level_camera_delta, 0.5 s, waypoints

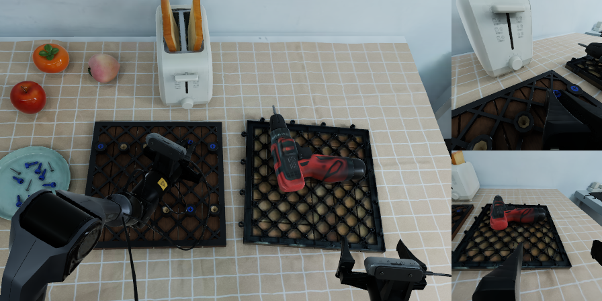R 331 727 194, 9 38 92, 100 -6 -7, 100. L -33 814 448, 45 30 84, 88 1 -48, 12. Camera 863, 6 88 47, 100 -7 0

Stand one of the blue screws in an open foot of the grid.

R500500500 L500505500501499500512
